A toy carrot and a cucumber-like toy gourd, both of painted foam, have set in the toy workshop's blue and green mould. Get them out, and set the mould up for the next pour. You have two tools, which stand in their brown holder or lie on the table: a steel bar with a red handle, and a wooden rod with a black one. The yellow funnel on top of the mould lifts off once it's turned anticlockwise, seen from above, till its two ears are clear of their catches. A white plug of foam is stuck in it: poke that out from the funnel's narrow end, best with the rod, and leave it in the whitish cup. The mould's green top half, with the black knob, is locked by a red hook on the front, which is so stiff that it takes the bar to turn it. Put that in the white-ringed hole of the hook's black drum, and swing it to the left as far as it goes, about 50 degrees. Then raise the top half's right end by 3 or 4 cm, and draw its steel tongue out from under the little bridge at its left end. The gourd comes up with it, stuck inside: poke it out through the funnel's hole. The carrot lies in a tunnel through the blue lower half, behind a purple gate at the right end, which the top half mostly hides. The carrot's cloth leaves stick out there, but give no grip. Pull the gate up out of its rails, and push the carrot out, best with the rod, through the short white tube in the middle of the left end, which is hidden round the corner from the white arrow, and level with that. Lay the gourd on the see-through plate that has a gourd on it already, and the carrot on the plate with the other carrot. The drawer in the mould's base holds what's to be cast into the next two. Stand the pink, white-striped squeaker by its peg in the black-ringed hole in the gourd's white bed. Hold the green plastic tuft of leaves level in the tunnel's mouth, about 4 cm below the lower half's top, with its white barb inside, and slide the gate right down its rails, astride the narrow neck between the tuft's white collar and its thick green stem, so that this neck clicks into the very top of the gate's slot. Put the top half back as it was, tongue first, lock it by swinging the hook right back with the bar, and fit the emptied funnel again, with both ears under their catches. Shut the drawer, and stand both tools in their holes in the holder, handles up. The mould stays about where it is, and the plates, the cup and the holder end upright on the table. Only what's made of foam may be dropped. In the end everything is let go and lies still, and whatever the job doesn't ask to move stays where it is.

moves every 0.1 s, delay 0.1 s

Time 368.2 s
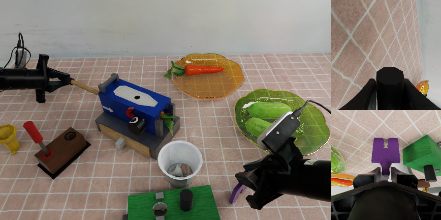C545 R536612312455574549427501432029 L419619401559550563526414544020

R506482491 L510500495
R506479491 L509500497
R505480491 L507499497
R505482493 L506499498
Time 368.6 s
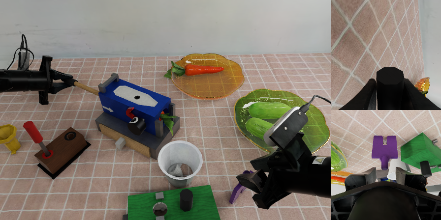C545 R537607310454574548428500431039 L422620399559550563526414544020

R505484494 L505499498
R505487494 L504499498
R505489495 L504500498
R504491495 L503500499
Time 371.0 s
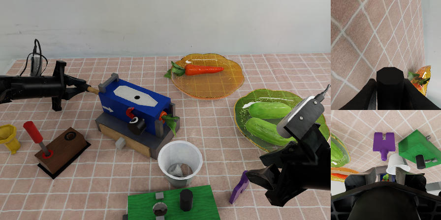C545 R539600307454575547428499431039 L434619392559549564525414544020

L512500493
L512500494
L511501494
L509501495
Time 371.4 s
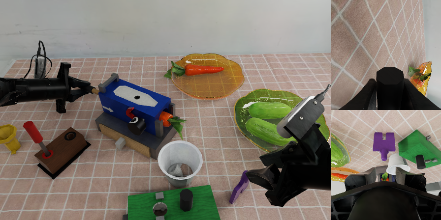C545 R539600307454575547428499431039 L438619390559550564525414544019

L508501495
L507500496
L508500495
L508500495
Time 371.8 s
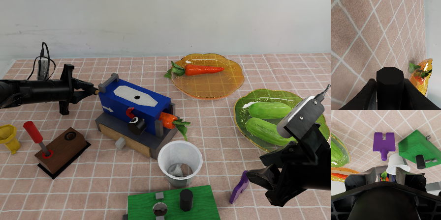C545 R539600307454575547428499431039 L440619388559550564525414544019

L506501497
L503501499
hold
hold
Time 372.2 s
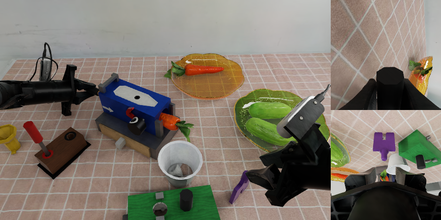C545 R539600307454575547428499431039 L442619388559549564525414543019

hold
R489502509495498503518 L490500505
R477504518489496506518 L480500511
R478504517490496506508 L481500511
R475507519489495508500 L475500513
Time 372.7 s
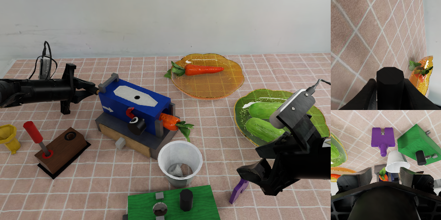C545 R536599311451576542429493430056 L440619389559549564527413542020

R473508522488494510500 L473500514
R475507521489494509500 L477501512
R474508522490495511500 L476501512
R472509525490494513500 L475501512
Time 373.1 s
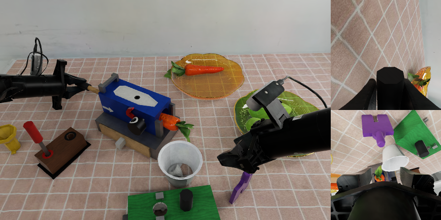C545 R528601319442575530434478428057 L433619394558549565527413542019

R473509524491495513500 L477501511
R474509527492495514500 L475501510
R475510529493496515500 L475501511
R476510529493496514500 L476501510
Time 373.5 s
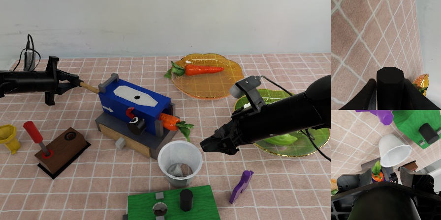C545 R520605328431569521441463428057 L426619399559549565527413542019

R479511530495497515500 L475501510
R481510529496498515500 L476502509
R484510526497498514500 L477503507
R487508522498499512500 L480505505
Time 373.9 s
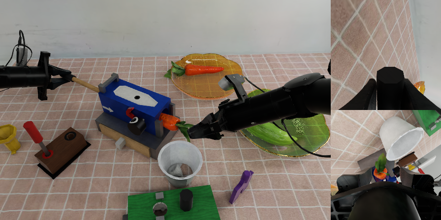C545 R514609339421559516449451429057 L419618403559548565525413542019

R491504513499499508500 L486506502
R491504509499499506500 L492506499
R490504508500499505500 L495505498
R490505507500499505500 L496505498
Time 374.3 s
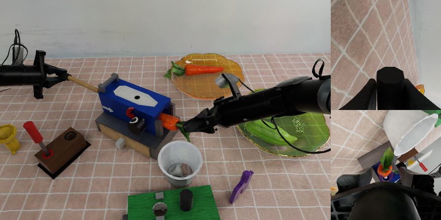C545 R512611345417553515453446430057 L416618405559548565525413542019

R490505505499499505500 L496504498
R490505504499499505500 L496505497
R489504503499498505500 L496505497
R489504503500498504500 L496505497
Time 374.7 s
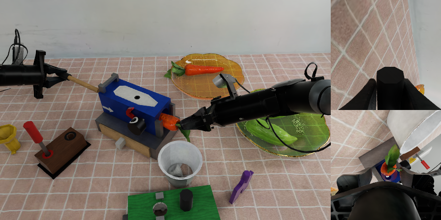C545 R510613348415551516454445431057 L416618405559548565525413542019

R490503502500498504500 L496505497
R492502500500499503500 L496505497
R493501498499499503500 L496505497
R494501497 L496505497
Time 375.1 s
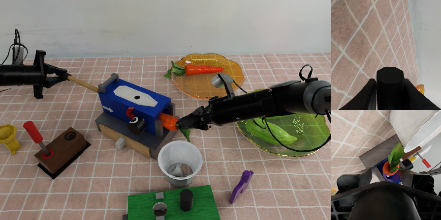C545 R509613349414549516455444431057 L416618405559548565525413542019

R495501497 L496505497
R495501496 L496505498
R495501496 L496504498
R495501496 L498502499
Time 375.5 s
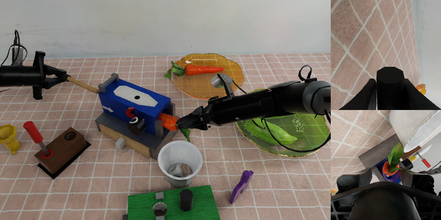C545 R509614349414548516455443431057 L415619404559549564525413543019

R495501496
R495501496
R496501497
R497501498
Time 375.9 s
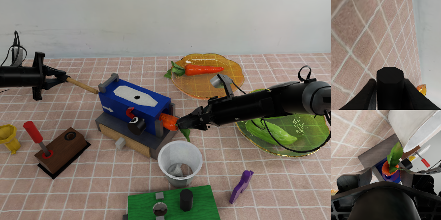C545 R508614349413548516456443431057 L415619404559549564525413543019

R499501498
hold
hold
hold
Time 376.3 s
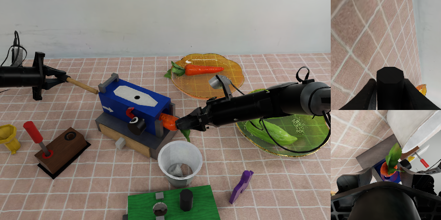C545 R507614349413547515457443430057 L415619404559549564525413543019

hold
R494504500
R490506501
R488507502
R491505503
R493503505
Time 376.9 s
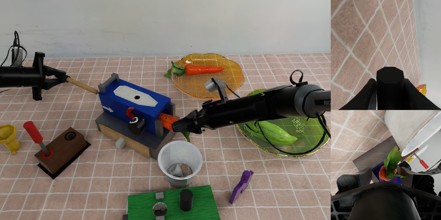C545 R504615348413547513458441431057 L415619404559549564525413544019

R494503506
R494503507
R493504507
R493504507
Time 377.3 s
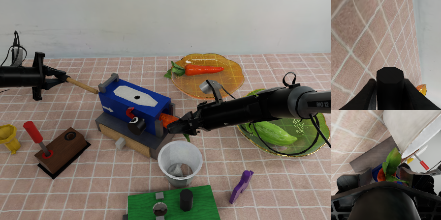C545 R502617348412547513458441431057 L415619404559549564525413544019

R496502506
R499501506
R500500505
R501500505
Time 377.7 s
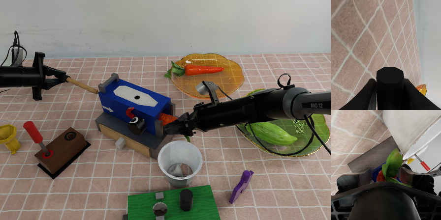C545 R500617348413547513458441431057 L415619404559549564525413544019

R501500505
R501500505
R501500505
R501500505
R501500504
R501500503
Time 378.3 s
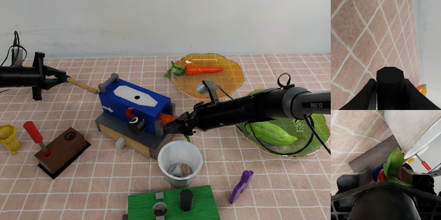C545 R500617349413547514457442431057 L415619404559549564525413544019

hold
hold
R500500500501500500460
R500500500500500500460
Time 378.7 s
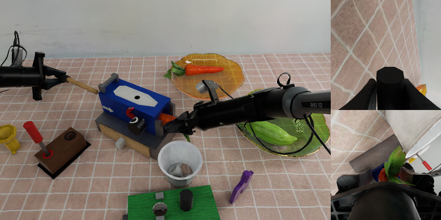C545 R500617349413547515457442431049 L415619404559549564525413544019

R500500500500500500460
R500500500500500500464
R500500500500500500464
R501500500500500500465
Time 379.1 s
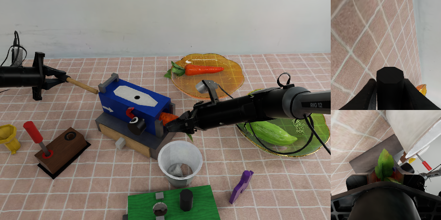C545 R500617349413547515457443430036 L415619404559549564525413544019

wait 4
R511499494
R521499488
R530498482
R533497480
R533494479
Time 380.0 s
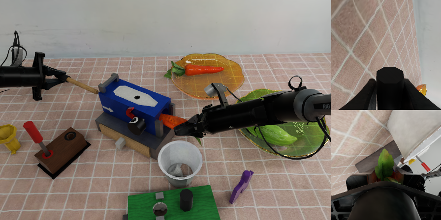C545 R507618346413548515456443431036 L415619404559549564525413544019

R531493478
R531493476
R531494475
R531493477501496498490
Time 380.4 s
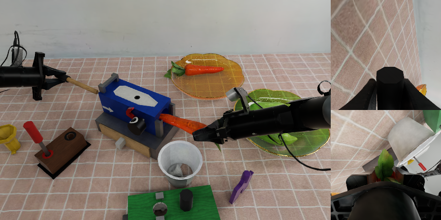C545 R518617341413547517456442431036 L415619404559549564525413544019

R531491478503495496490
R528488486507492491490
R525486492509489488490
R522487503511489485490
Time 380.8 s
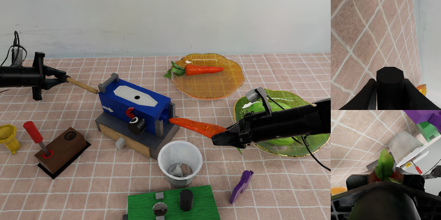C545 R528614336416552515455449426036 L415619404559549564525413544019

R521488511511490483490
R519492522512493482490
R517495530513494482490
R514498538513496482490
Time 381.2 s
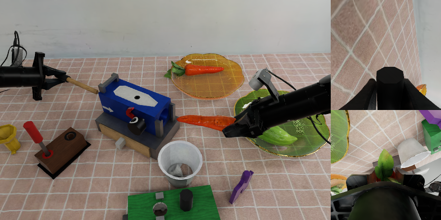C545 R534610342425564514457469415036 L415619404559549564525413544019

R511501541512497483490
R507503531508499487490
R505502531509500489490
R504500535510500489490
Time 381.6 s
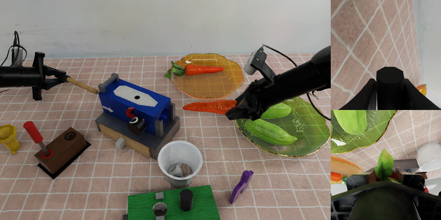C545 R538609354435573521457488410036 L415619404559549564525414544020

R504499538510500489490
R504499541510501490490
R503499542509501490490
R502500544510501491490
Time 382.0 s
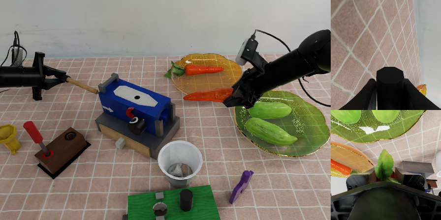C545 R538609367443577529459504409036 L415619404559549564525414544020

R502501545509502491490
R501501545509503492490
R500502545509503492490
R500503545510503493490
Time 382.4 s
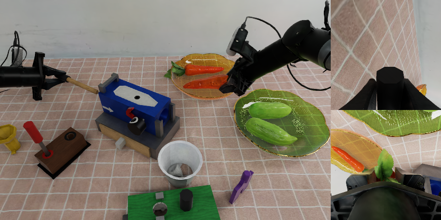C545 R538610381450579537460517410036 L415619404559549564525414544020

R499504543510504493490
R499504539509504494490
R500503529507503495490
R501508518504503497490
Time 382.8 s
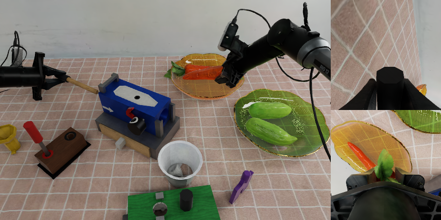C545 R537612395457578545461529413036 L415619404559549564525414544020

R501511510503502499490
R501513507502502500490
R500509505
R500508503
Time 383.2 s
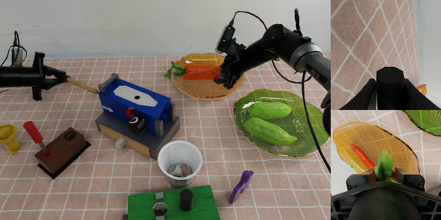C545 R538616398459578548460532414036 L415619404559549564525414544020

R499508502
R499508502
R499509502
R499509501
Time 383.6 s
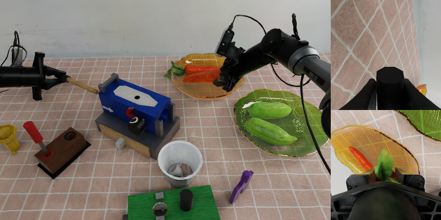C545 R538619398459578548460532414036 L415619404559549564525414544020

R499509501
R499506501
R499503502
hold
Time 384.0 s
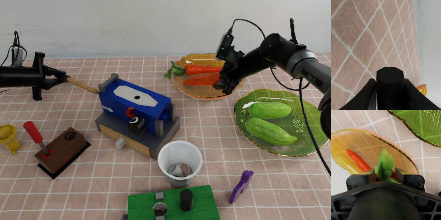C545 R538621398459578548460532414036 L415619404559549564525414544020

hold
hold
hold
hold
hold
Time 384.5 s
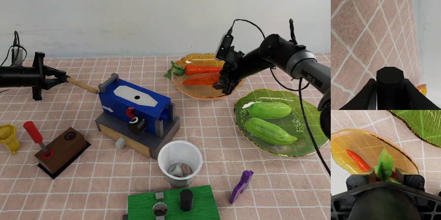C545 R538622398459577548460532414036 L415619404559549564525414544020

hold
hold
hold
R500500499500501500517 L497487493
R500500499500501500517 L495475485
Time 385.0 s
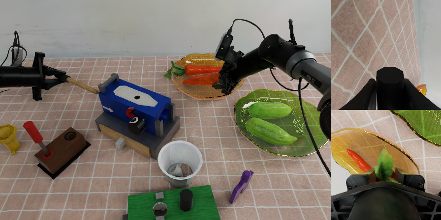C545 R537622399459577549460533414037 L415619404559549564525414544020

R500499499500500500513 L493464479
R500496500 L494471484
R504483496 L495467477
R507470492 L496463467500501501490
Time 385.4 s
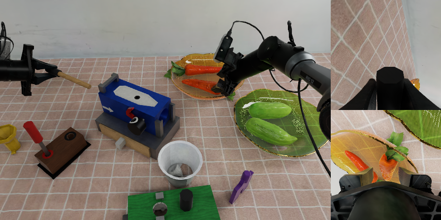C545 R537623398459577548460532414051 L412609399559549564525414544020

R511459488 L499459454501501502490
R514455486 L500457448502501503490
R512459481498504499500 L504467450502501503490
R508465477497507499500 L507475455
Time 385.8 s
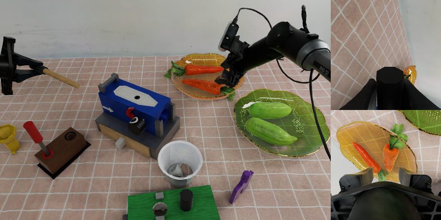C545 R539611395458576550459533415051 L411596384558551564527414544020

R505468475496509499500 L509481459502500500490
R503479482497506499500 L507489473
R500479479497507499500 L508490473502500500490
R499477473497510499500 L511490468502500501490
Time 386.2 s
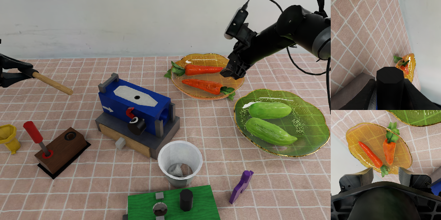C545 R540601389463577551451531418051 L413590372557551564528414543020

R500473468497513500500 L513489462
R500477478499509500500 L509491474
R502476478500510501500 L511492477504498504490
R504476474500512501500 L517493474505498506490
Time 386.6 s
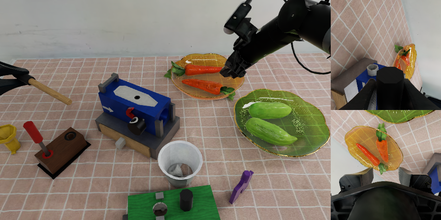C545 R539594380467579552443527423051 L416586361556551565530414542020

R505474469500514501500 L520492470505497509490
R506471467502514501500 L520491478507497511490
R506471465503514502500 L520491487508497513490
R507472465503514503500 L518492493508497514490
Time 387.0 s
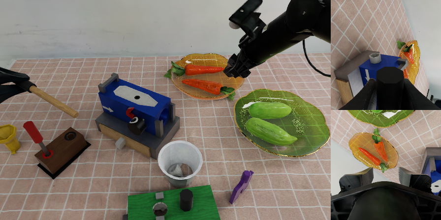C545 R540586370474579555431525432051 L422583352550553569538415537020

R509474465504515504500 L515490497509496513490
R511476464504515504500 L513489498509496513490
R512477464505514504500 L512489499509496513490
R513478464506514505500 L511487499509496513490
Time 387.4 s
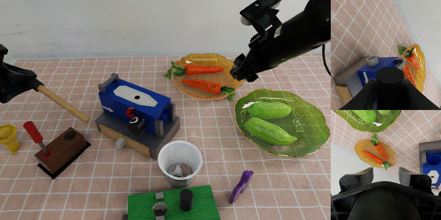C545 R541578357479577561420523444051 L427579350540552575550419530020

R514479464507514506500 L511486498510496513490
R514481465507513506500 L510486498510496513490
R515483465507513507500 L509485496510496514490
R516485464508513508500 L508483495511495514490
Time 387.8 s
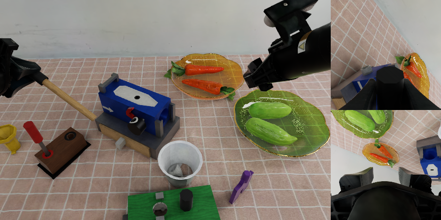C545 R545573344484572568411520458051 L431573349530548582560423523020

R515487468508511508500 L506484495510496512490
R516489467508511509500 L505482494511495513490
R518491466509511510500 L505481492512495514490
R516492472508509509500 L504484493511495512490
